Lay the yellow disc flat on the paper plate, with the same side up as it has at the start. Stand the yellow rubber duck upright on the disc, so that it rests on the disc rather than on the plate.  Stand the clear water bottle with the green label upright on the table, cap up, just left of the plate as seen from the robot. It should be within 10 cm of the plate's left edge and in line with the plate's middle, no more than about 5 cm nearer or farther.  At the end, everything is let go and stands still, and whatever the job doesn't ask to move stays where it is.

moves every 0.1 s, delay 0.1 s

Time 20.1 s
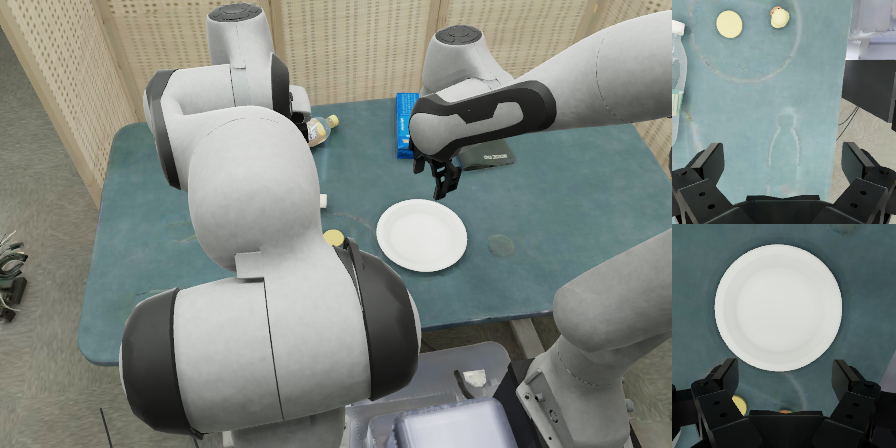C552 R542712435499600500546501411068e601592348 L469688410502600497518496402085e489600296

R459525505499495500500
R459526507500495499500
R455528508500494499500
R462524507500495499500
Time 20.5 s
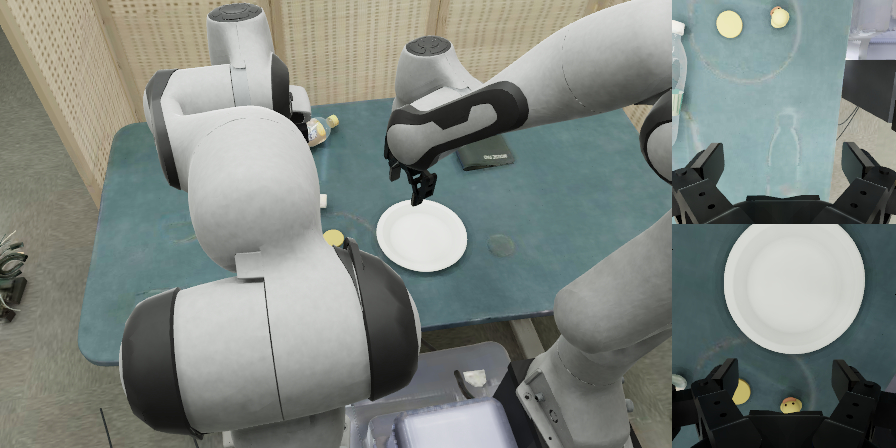C552 R531718435499600500551500414068e596593358 L469688410502600497518496402085e489600296

R460526506500495500500
R459528507500495500500
R455531507500495500500
R462527506500496499500
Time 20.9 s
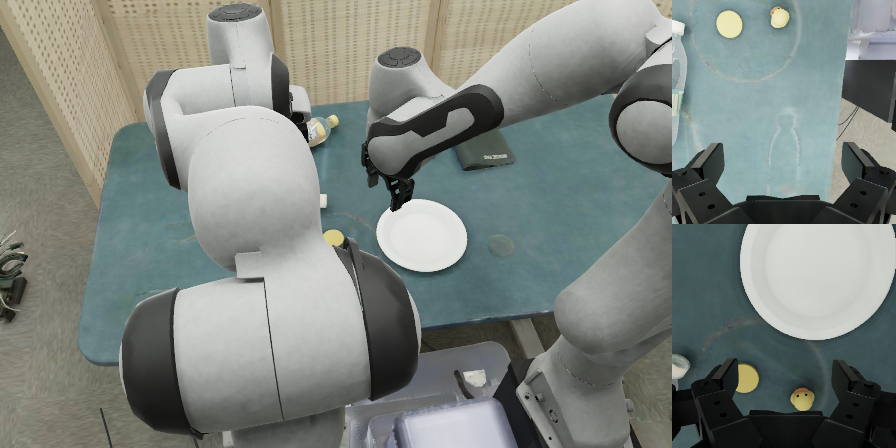C552 R521723436500600500557501418068e591595367 L469688410502600497518496402085e489600296

R462531505499496500500
R461534506500496500500
R458537506500496500500
R465532505
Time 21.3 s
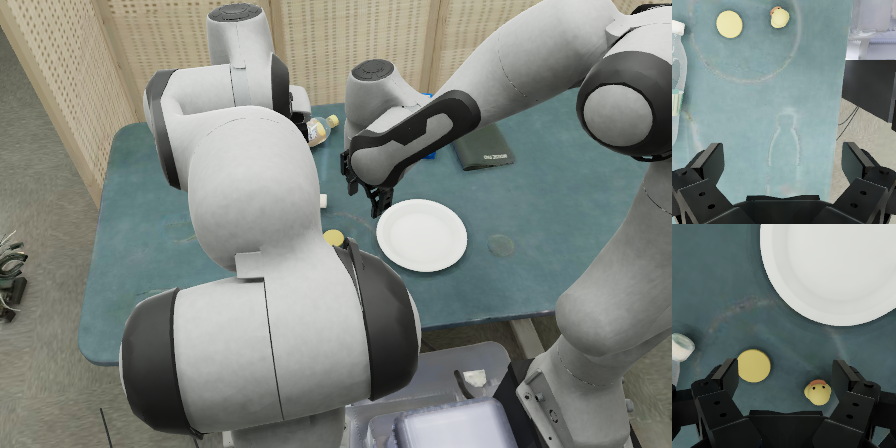C552 R512731437500600500561500421068e585599376 L469688410502600497518496402085e489600296

R468535505499498500500
R472536506
R475535506500499500500
R478533506
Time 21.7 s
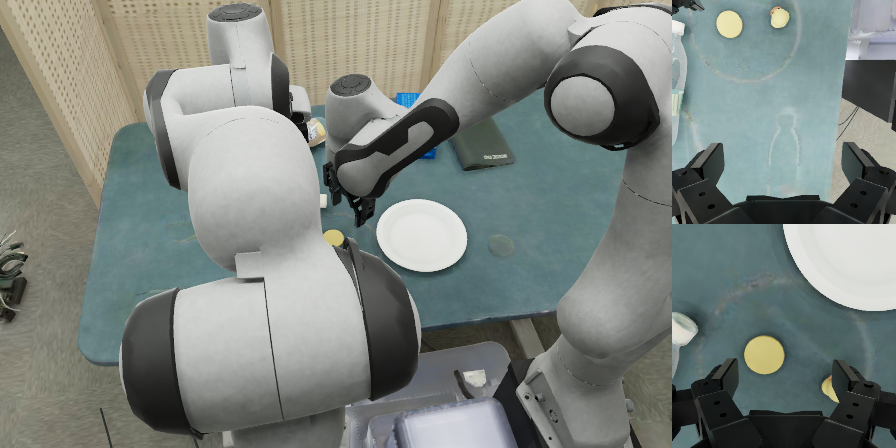C552 R504739437500600499563499423068e580604383 L469688410502600497518496402085e489600296

R483528506
R487524506
R490521506
R492519505
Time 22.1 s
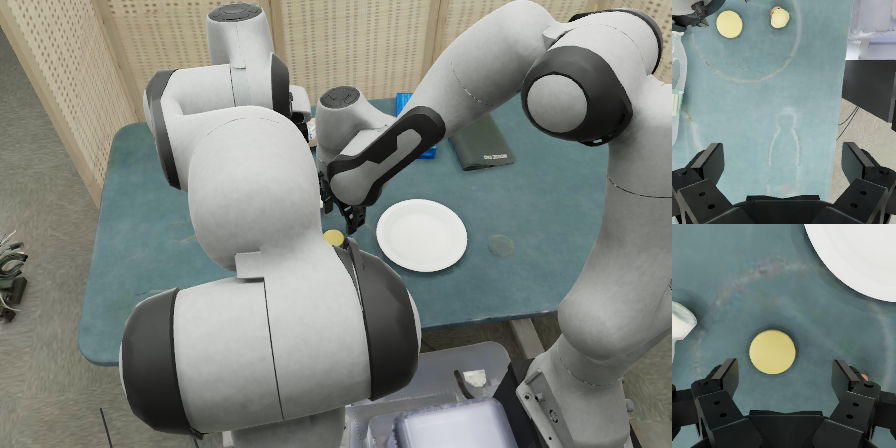C552 R501745437500600498564499423068e576608388 L469688410502600497518496402085e489600296

R493518504
R494517504
R494517504
R494517504
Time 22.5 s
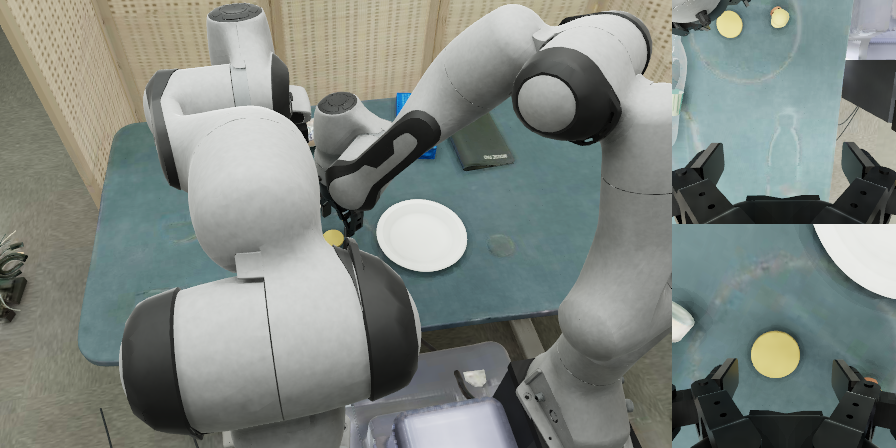C552 R500748438500600498564499423068e575610390 L469688410502600497518496402085e489600296

R495514503
R495511503
R496509503
R496507504
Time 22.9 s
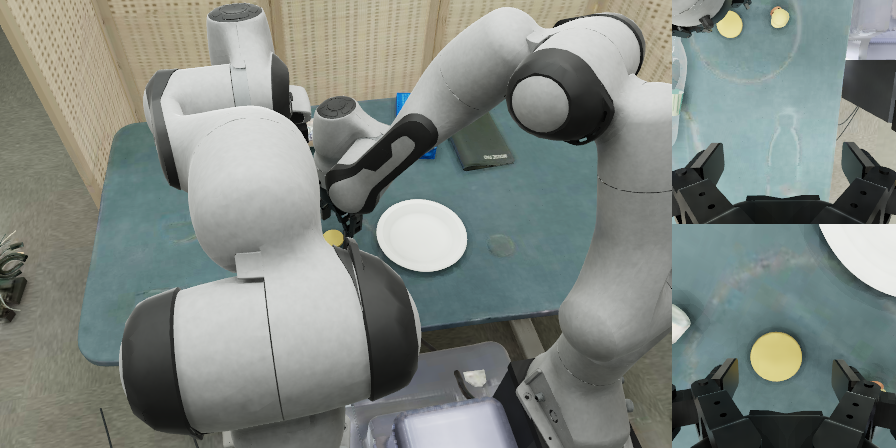C552 R500750438500600498564498423068e574611391 L469688410502600497518496402085e489600296

R496507504
R496507503
R497507503
R497507503
R497507503
R497507503
R497507503
R497506502
R497505501
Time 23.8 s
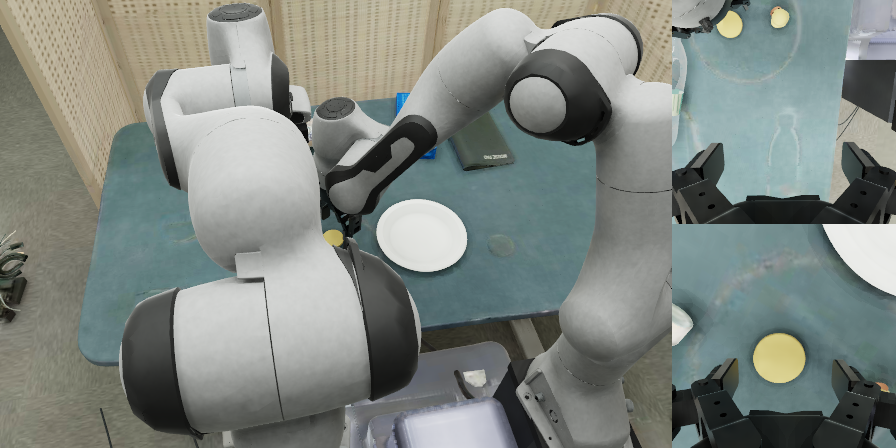C552 R499751438500600499563499423068e573611391 L469688410502600497518496402085e489600296

R498503501
hold
hold
hold
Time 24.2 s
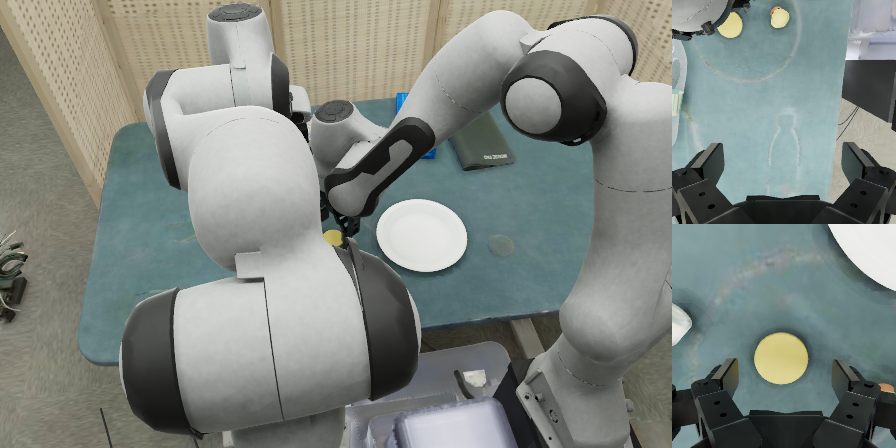C552 R499752438500600499563499422068e572612392 L469688410502600497518496402085e489600296

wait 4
R499502500
R498505501
R498506501
R497508501
R497509501
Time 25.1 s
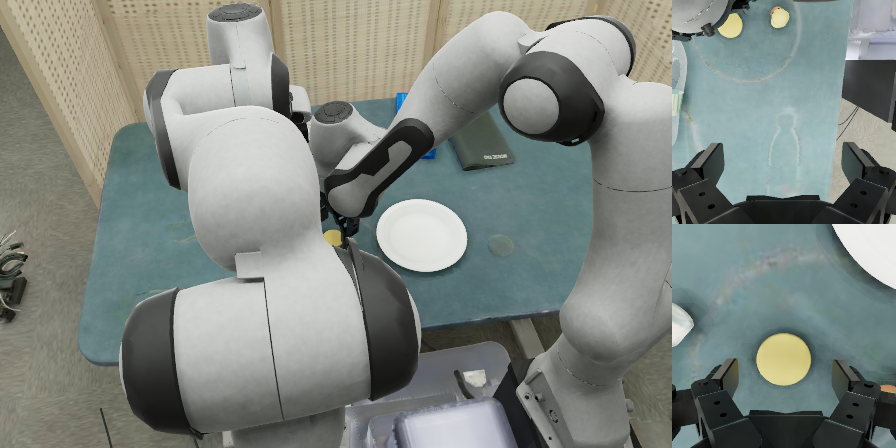C552 R498753439500600500563500422068e572613392 L469688410502600497518496402085e489600296

R497507501
R497508501
R497508501
R497507501
